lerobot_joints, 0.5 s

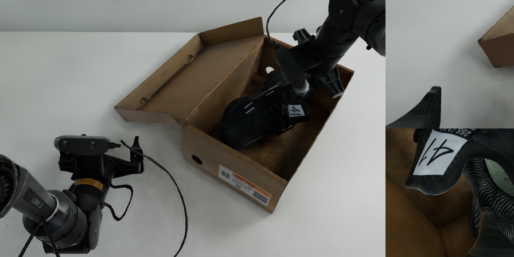R joints 11 125 -116 -1 66 -102, 517 -207 119, 31 0 -95, 87 40 29, 32. L joints -32 117 -31 -28 -66 4, 406 187 47, 94 -3 -33, -3 -100 -1, 100. Camera 34 32 581, 61 -2 -79, 0 -100 2
{"right_j1.pos": 11.4, "right_j2.pos": 125.4, "right_j3.pos": -116.4, "right_j4.pos": -1.4, "right_j5.pos": 65.8, "right_j6.pos": -101.9, "right_grip.pos": 32, "left_j1.pos": -32.0, "left_j2.pos": 116.6, "left_j3.pos": -31.2, "left_j4.pos": -28.1, "left_j5.pos": -66.3, "left_j6.pos": 3.6, "left_grip.pos": 100}

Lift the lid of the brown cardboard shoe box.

{"right_j1.pos": 10.1, "right_j2.pos": 121.4, "right_j3.pos": -116.2, "right_j4.pos": -2.1, "right_j5.pos": 67.7, "right_j6.pos": -102.7, "right_grip.pos": 33, "left_j1.pos": -32.0, "left_j2.pos": 116.6, "left_j3.pos": -31.2, "left_j4.pos": -28.1, "left_j5.pos": -66.3, "left_j6.pos": 3.6, "left_grip.pos": 100}
